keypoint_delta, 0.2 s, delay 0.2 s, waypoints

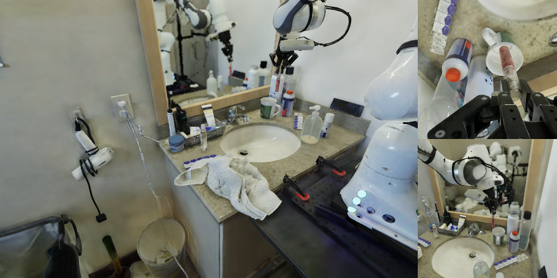R 345 244 1034, 0 96 29, -100 1 -3, 17. Camera 523, -1 52 85, 100 3 0

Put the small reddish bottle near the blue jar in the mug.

R493524563476503492511503489
